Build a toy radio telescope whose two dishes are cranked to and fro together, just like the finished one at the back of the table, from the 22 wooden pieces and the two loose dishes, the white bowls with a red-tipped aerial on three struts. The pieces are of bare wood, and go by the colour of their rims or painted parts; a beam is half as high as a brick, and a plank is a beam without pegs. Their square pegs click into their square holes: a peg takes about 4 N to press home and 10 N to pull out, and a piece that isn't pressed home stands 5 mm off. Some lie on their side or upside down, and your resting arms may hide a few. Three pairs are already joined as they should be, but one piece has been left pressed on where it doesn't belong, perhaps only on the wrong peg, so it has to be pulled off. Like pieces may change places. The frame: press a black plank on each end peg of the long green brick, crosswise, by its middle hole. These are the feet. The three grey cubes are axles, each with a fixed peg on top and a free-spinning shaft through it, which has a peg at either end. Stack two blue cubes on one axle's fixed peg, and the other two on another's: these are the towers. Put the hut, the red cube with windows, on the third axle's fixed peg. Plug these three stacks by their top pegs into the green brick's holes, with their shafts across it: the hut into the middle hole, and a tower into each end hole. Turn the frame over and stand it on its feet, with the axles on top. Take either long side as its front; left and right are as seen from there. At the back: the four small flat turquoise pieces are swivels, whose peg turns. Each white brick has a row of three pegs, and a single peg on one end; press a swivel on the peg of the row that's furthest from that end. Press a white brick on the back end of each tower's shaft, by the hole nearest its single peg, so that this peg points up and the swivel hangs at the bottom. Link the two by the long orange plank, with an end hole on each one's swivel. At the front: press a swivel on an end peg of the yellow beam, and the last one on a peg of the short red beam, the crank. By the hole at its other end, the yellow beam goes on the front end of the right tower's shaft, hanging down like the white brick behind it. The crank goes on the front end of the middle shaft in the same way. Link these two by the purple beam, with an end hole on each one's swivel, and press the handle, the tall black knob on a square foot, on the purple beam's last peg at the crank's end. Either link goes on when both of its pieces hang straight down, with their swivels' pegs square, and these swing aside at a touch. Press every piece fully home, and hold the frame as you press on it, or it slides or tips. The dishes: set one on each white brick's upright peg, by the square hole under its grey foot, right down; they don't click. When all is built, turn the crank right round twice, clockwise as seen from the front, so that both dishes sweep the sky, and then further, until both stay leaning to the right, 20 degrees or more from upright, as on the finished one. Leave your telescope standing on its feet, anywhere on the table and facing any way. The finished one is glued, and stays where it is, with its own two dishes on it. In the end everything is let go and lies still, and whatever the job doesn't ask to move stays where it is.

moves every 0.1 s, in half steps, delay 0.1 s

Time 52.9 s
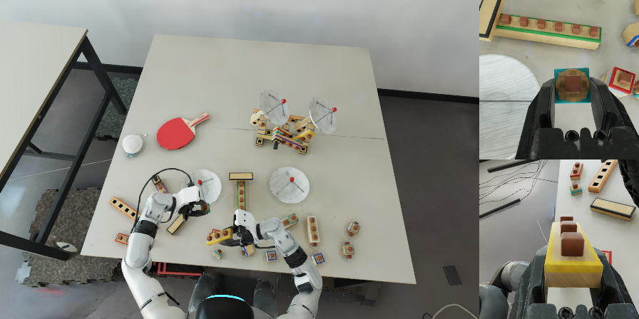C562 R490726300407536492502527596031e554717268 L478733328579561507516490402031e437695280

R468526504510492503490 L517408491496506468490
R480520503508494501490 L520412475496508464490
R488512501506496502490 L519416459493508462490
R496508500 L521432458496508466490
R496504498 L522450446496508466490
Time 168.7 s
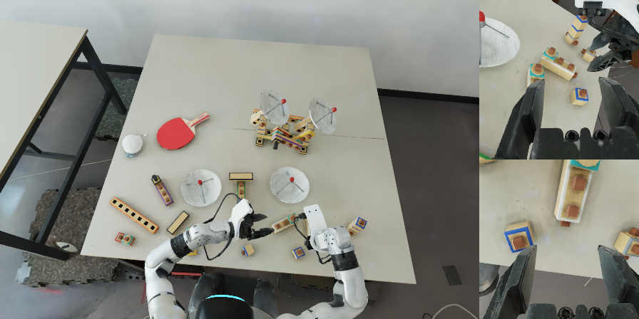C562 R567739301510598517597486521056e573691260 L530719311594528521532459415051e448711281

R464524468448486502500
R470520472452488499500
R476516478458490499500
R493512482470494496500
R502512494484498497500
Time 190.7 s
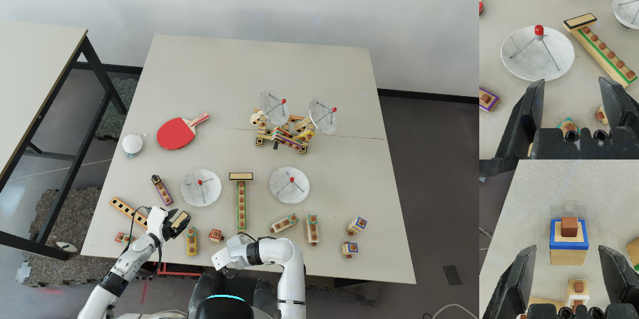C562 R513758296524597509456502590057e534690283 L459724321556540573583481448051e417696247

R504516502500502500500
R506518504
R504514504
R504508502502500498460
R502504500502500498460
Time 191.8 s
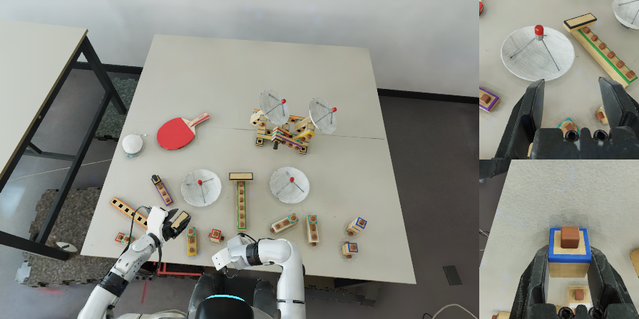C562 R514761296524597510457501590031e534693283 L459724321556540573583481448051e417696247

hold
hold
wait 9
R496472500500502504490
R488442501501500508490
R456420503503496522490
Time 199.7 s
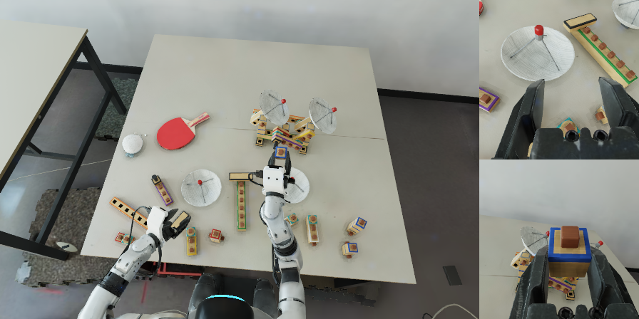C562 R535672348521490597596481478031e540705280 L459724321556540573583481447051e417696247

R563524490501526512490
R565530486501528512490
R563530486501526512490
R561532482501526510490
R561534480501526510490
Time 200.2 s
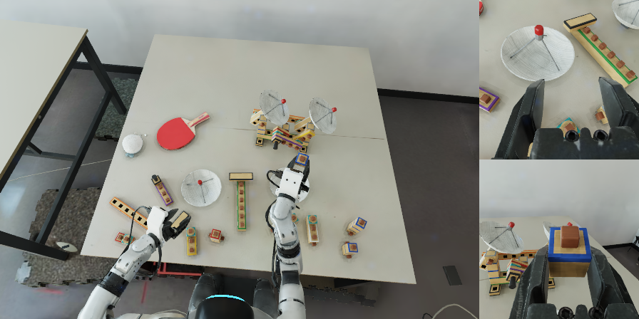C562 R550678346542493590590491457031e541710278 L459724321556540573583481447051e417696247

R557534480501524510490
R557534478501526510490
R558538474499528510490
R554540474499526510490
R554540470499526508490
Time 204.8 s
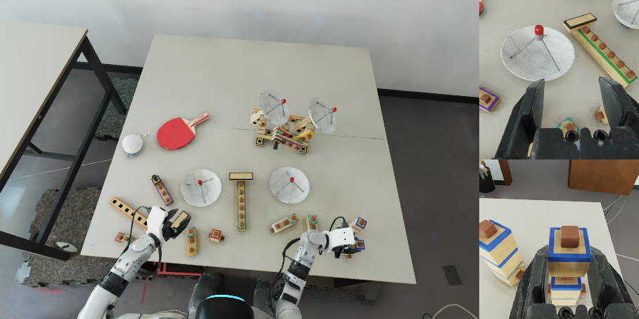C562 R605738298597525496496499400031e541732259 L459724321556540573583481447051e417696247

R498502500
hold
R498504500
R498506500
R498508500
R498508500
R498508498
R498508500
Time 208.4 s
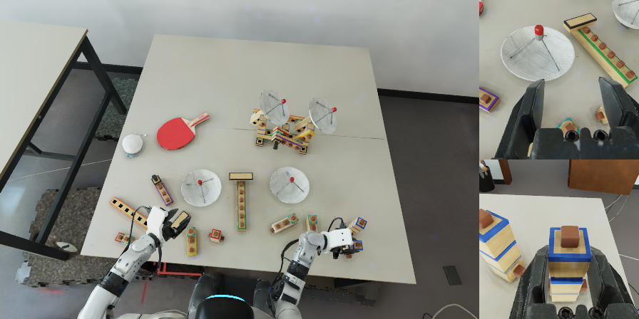C562 R604741298597525496496499400031e541732259 L459724321556540573583481447051e417696247

hold
R500504500
hold
hold
hold
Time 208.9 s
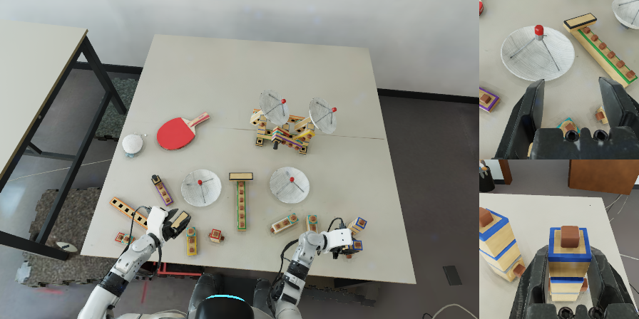C562 R604742298597525496496499400031e541732259 L459724321556540573583481447051e417696247

hold
R500508500498500502490
R500514500
R498514498
R496518498498500504490
R496522498496500506490
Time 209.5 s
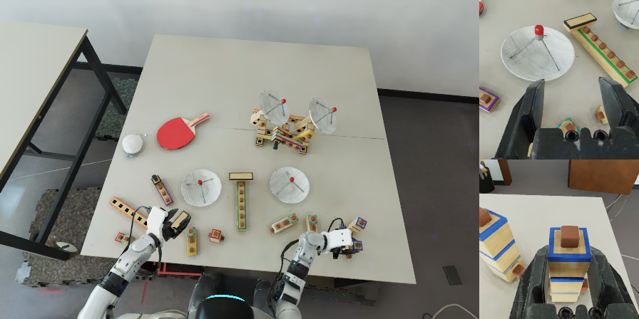C562 R605742298597524496495500400031e541732259 L459724321556540573583481447051e417696247

R494526498494498506490
R494522500494498506490
R494516500
R496516498
R496514498
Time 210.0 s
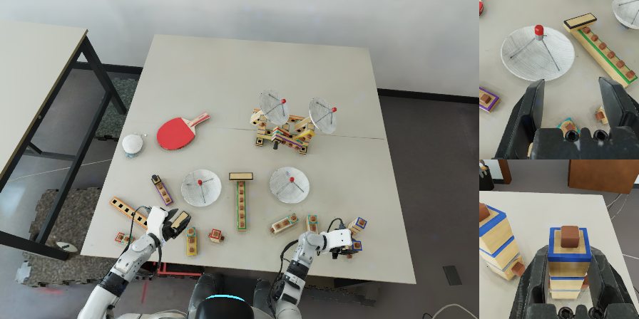C562 R605744298597525495496499400031e541732259 L459724321556540573583481447051e417696247

R496516498
R496514498
R496514498
R496514498
R496512498
R496512498
R496512498
R496512498
R496512498
R496512498
R496512498
R496516498
R494518498496500504490
R494520496496500506490
R494522498494498506490
R494520498494496506490
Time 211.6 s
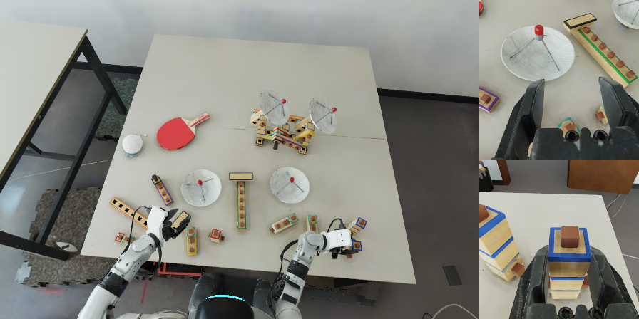C562 R605744298597525495495500400031e541732259 L459724321556540573583481447051e417696247

R494520498494498506490
R492520499494498506490
R492520499494498506490
R494520498494498506490
R494520498494498506490
R494520498494498506490
R494520498494498506490
R492520499494498506490
R492520499494498506490
R494520498494498506490
R494520498494498506490
R494520498494498506490
R494520498494498506521
R494520498494498506521
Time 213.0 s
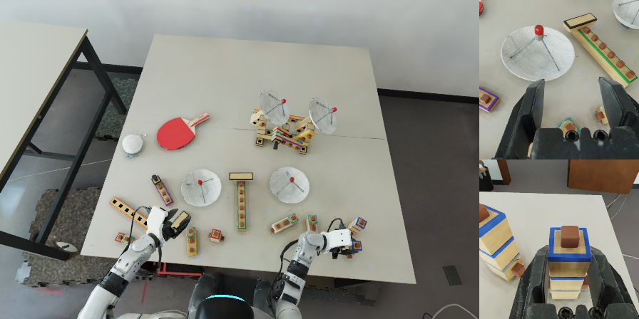C562 R605744298597525495495499400032e541732259 L459724321556540573583481447051e417696247

R494518498496498506517
R502490502
R502488502506500496500
R502490502
R502492500
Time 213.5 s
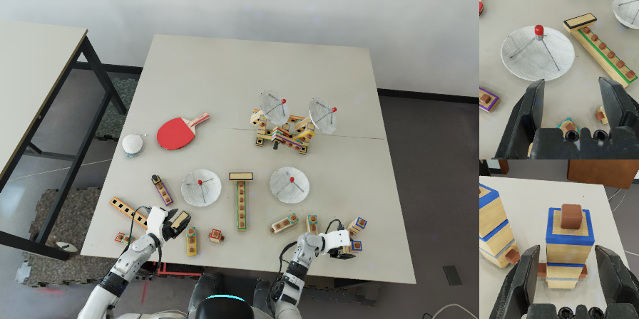C562 R604748297596529495496496400050e541732258 L459724321556540573583481447051e417696247

R492486501 L486516495491502511506
R482478501 L471532490483506521506
R476472504500502498500 L461546487476508528500
R474472502 L459552485472508530500
R484466501500494498500 L457554483470508530500
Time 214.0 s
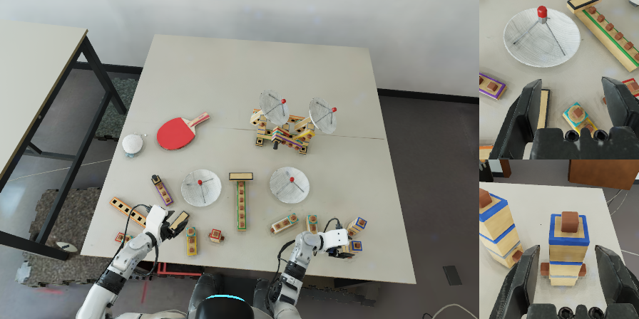C562 R601744298596528496496498400050e539733258 L456728320553552567583485446057e417693248

R492458503502486498500 L452558479468508532500
R504456504502480500500 L450558479470508532500
R508460505500476502500 L452558479470508532500
R518472503498476502500 L457558481472506530500
R520484503498480504500 L461554483474504528500
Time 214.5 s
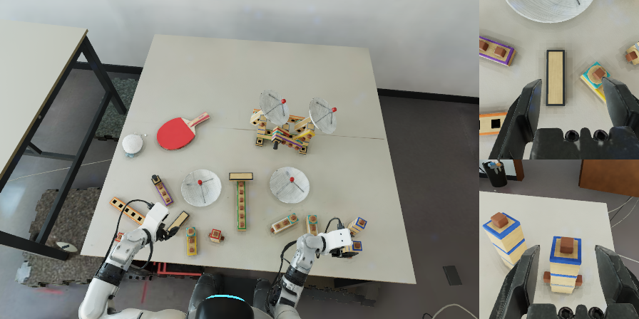C562 R601735297596527506507498400050e540734256 L447737317543574551581493442057e418693252

R520492503498484504500 L467548484478504524500
R514498499500490504500 L477532490485502515500
R512500497498492504500 L485528493491500509500
R510500497500492504500 L494526498494500504500
R512500497498494502500 L498522502
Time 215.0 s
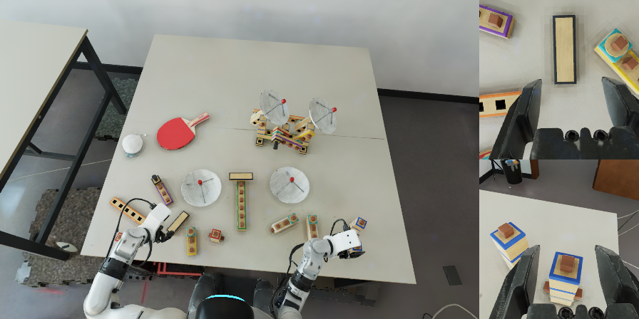C562 R604732298595528516517498401050e543734254 L443745315535584541580496440057e419696255

R510502497498494502500 L496520502496502504500
R510500497 L498518502
R510502497500494502500 L498518502
R512500495500494502500 L498518502498502504500
R510502495 L500512502
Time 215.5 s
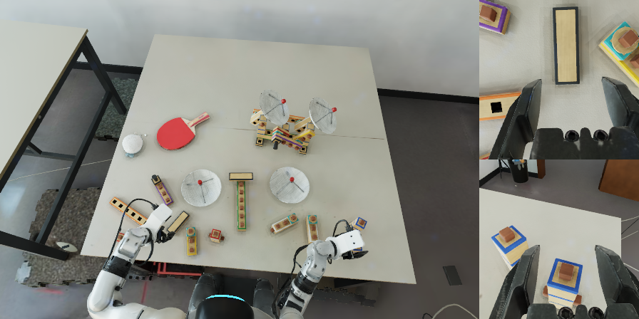C562 R606732298594528520522498402050e545734253 L442749315533586539580496440057e419698256

R506502498 L500506500
R502504498
R502504496
R502504496
R502504496
R502504498
hold
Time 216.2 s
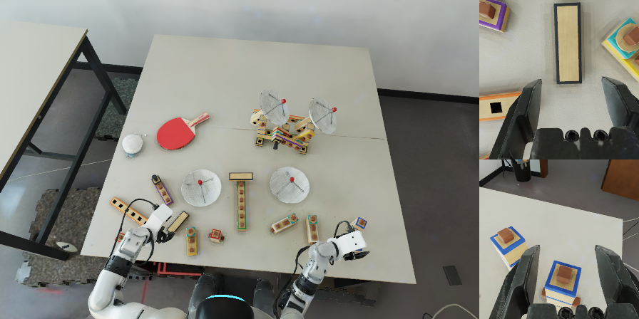C562 R607732298593529522523498403050e546734252 L442750315532587538580497440057e420699257

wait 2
L504518506
L507534510
L505534512
L499528512
L501524510500498504500
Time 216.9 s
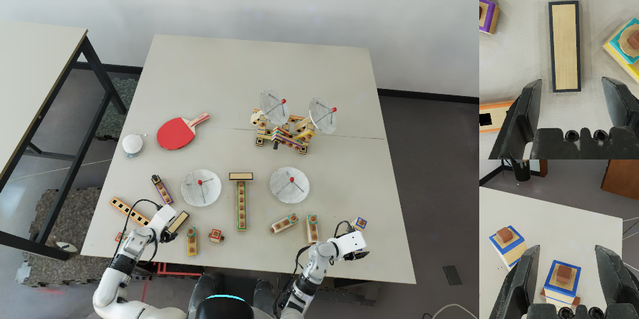C562 R607732298593529521523498403050e546734252 L444755316533587537579496439057e421702258

L499520510
L499518508
L496514504
L500512506
L500512506
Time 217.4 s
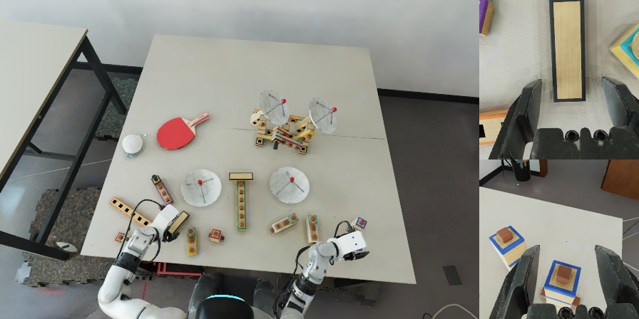C562 R607732298593529521523498403050e546734252 L444760318532587537580497440057e422705260

L500516506
L500512506
L500506504502500502460
L498502504502500502460
L498500502502500502460
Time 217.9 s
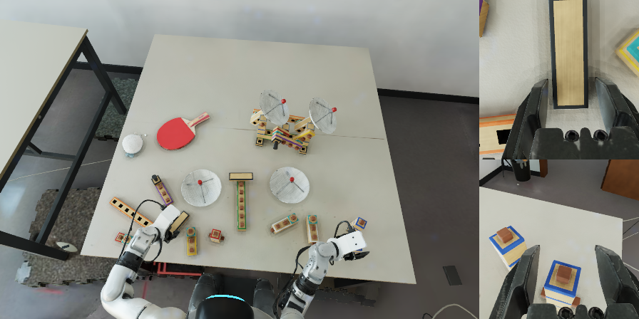C562 R607732298593529521523498403050e546734252 L445762318531587537580497440038e423706261

L500500502500500500469
L500500502500500500469
L500500500500500500469
hold
hold
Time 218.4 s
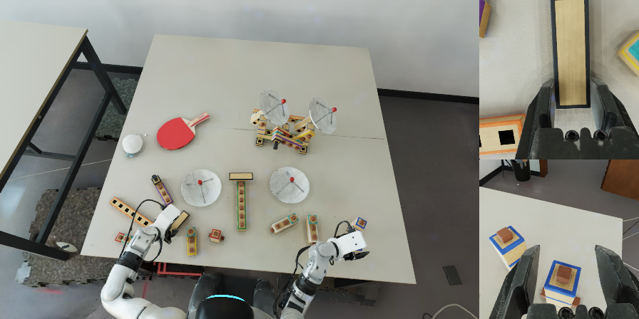C562 R607732298593529521523498403050e546734251 L445762319531587538580498440031e423706261

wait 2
R474506502500484500500 L500482500
R446512504500468500500 L500462500500500498490
R428512507502458500500 L508438499500502498490
R423508513506456502500 L518422497502506496490
R443504512506468502500 L520438497500506496490
R445504510504468500500 L526440492500510496490
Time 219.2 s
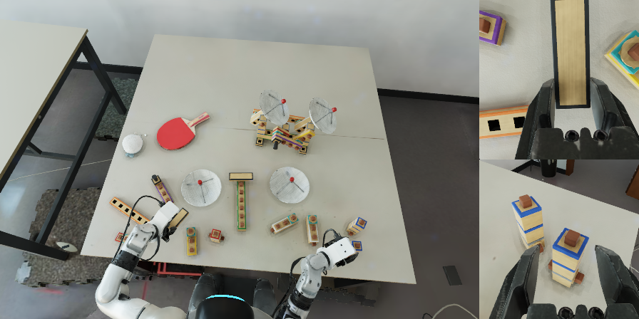C562 R596735297586529541544498410050e543738241 L445752319531587538578499438031e422701261

R438508508504464500500 L534434494500512496490
R448508506504472502500 L528444494500510496490
R445506510506470502500 L534446492498512496490
R438508508504466502500 L536442492498516498490
R448508504502472502500 L532450492498514498490
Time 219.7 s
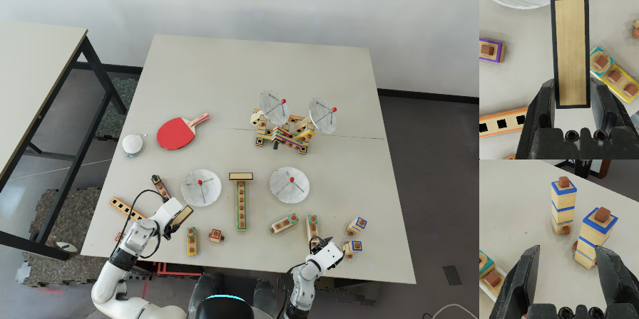C562 R585738298574529560563498423050e541739232 L451739318536586535572498431031e422696262

R444504508504470502500 L533456490498516500490
R440508506504466500500 L539452489496518502490
R450508501504472500500 L534458494498516502490
R446506504506470500500 L540466491496518500490
R440506504506466500500 L545464491496522500490
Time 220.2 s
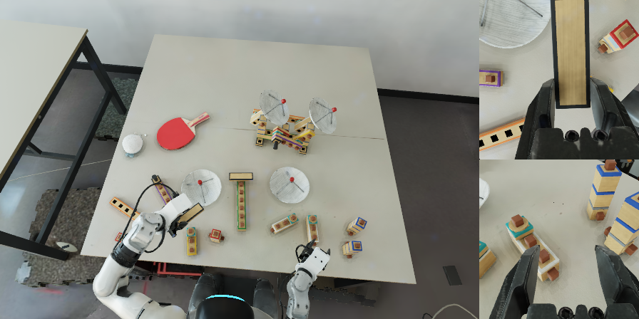C562 R573741298557529577580500440050e541737222 L460728317541586530562498422031e424691266

R454506501502474500500 L542466495500518500490
R448504504504472500500 L542476495498520502490
R438510502504466500500 L554478496496524502490
R428516499504458500500 L568482501498530502490
R424516501502456500500 L566496502498530502490
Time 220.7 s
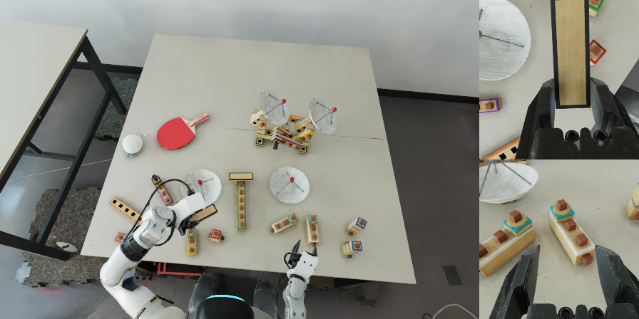C562 R560743298536527589593501463050e542735215 L472720315546586522546498411031e429688272

R424516501502458500500 L566514504498530500490
R424518499502458500500 L567520508500530500490
R426518497502458500500 L569534511502530500490
R428518497502460500500 L565540514502530500490
R450512497502472500500 L543528513502520500490
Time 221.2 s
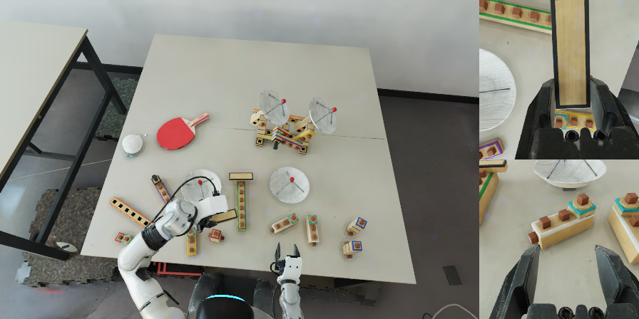C562 R544747299504526597600501496050e546732211 L488725316550586509523496403031e438689280

R452514497502474500500 L537536514502518502490
R446514498502468500500 L541546513502518502490
R456514497500474500500 L539540509502518500490
R454514497500474500500 L531542512502514500490
R452512497500474502500 L529546512502514500490
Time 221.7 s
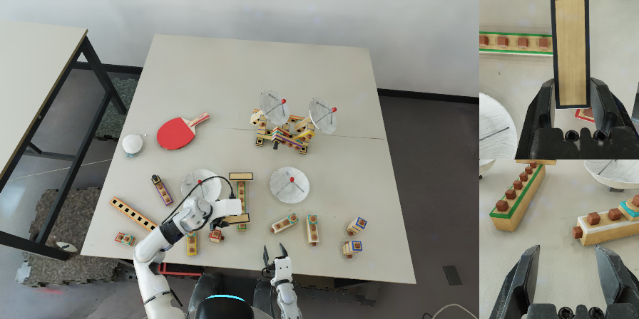C562 R532750298481525595598501519050e549732212 L497734318550586502509497400031e445694284

R454512497500474500500 L531546510502514500490
R460512497500478500500 L519536511502508500490
R464512496500480500500 L511526507
R468510498500482500500 L508518503502504502490
R474510498500486500500 L506514504
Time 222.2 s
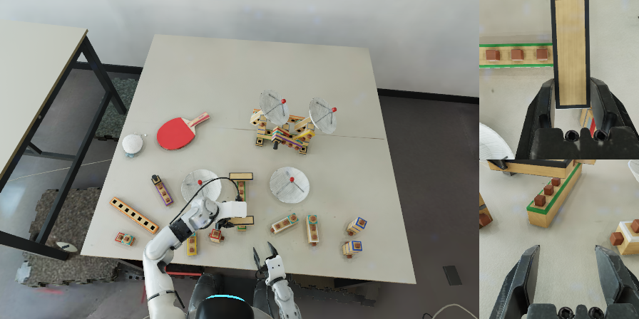C562 R523752298463524590593501538050e550732215 L501743319551586498503496400031e450699286

R482508497500490500500 L506512504
R486506497500492502500 L506510504
R492502499 L506508502
L506508502
L504508502
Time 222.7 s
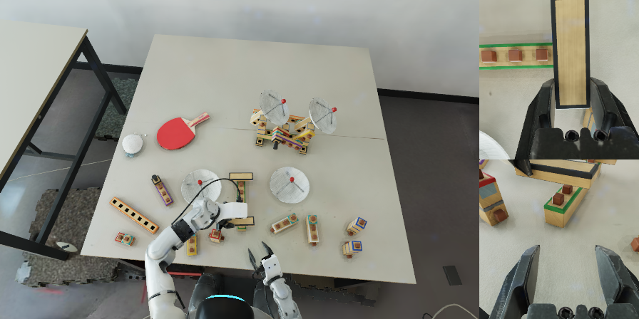C562 R519753298456524587589501545050e551733217 L501746319550587498502497400031e451700286

L504506502
L504506502
L506506502
L506502502
L506500502
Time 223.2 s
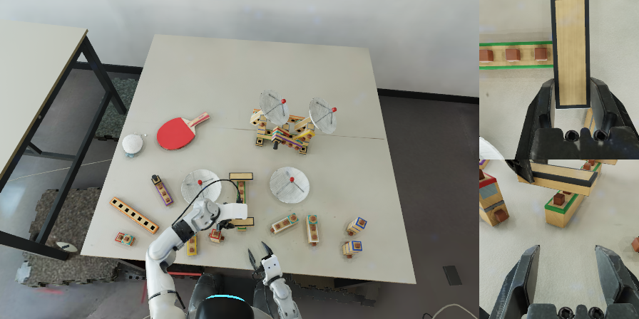C562 R519753298456524587589501545050e551733217 L501748319550587498502497400031e451701285

L504498500
L504498500
L504498500
L504498502
L504496502
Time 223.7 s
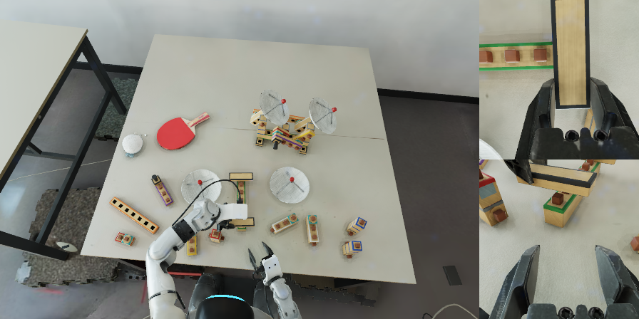C562 R519753298457524587590501544050e551733217 L502748319550587498502497400031e451701285

L502496502
L502496500
hold
hold
hold
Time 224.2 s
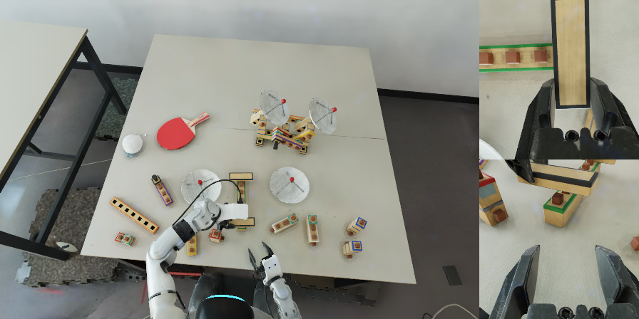C562 R519753298457524587590501544050e551733217 L502748319550587498501497400031e451701286

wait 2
L502502500
hold
L502506502
L502508500
L500510500
L498512500
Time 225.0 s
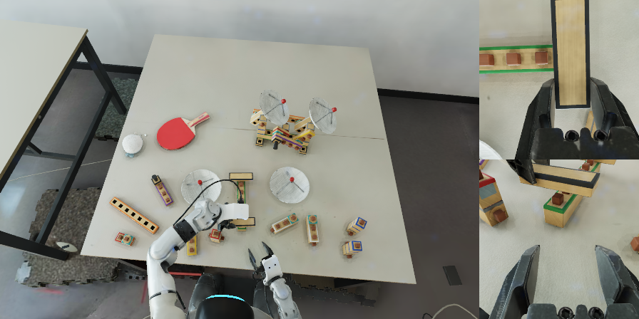C562 R519753298457524587590501544050e551733217 L502748319550587499502498400031e452701286

L500514498
L500514498
L500510498
L500508498
L500506498
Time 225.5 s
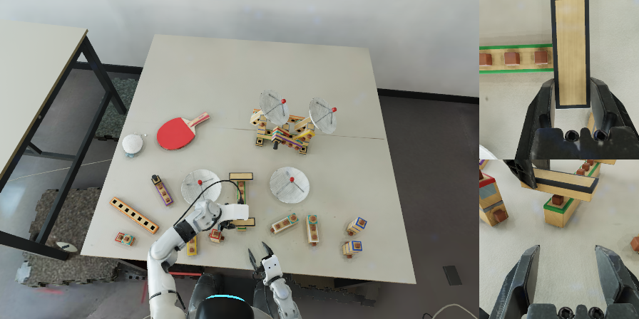C562 R519753298457524587590501544050e551733217 L502749319550587499502498400031e452702285

L500506498
L498506498
L500506498
L500504498
hold
hold
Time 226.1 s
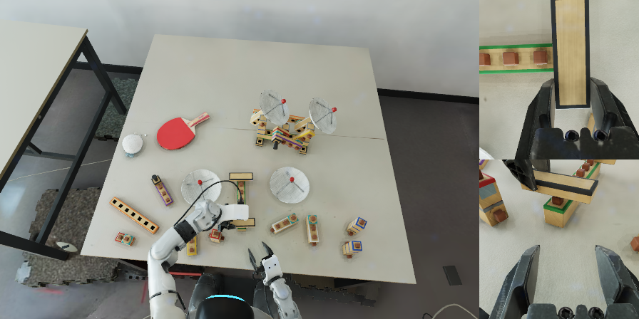C562 R519753298457524587590501544050e551733217 L502750319550587499502498400031e452703285

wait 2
L500502500
L500506500
L500508500
L500508500
L500508500
L500508500
L500506500
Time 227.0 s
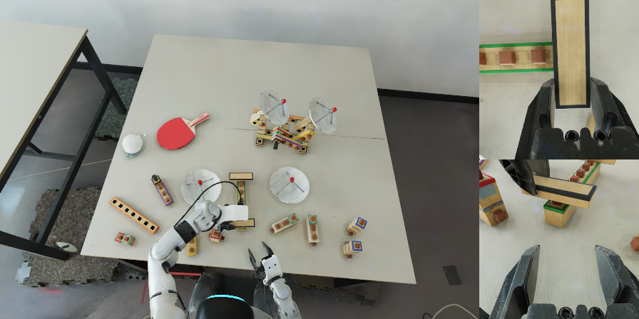C562 R519753298457524587590501544051e551733217 L502752319550587498501497400031e452703285

L500504502
hold
hold
hold
hold
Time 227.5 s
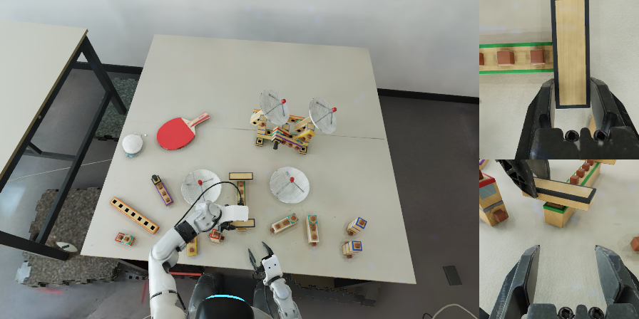C562 R519753298457524587590501544051e551733217 L502752319550587498501497400031e453704285

L498506500
L498510498
L496516498
L496518496498500502490
L496516496
L496512498
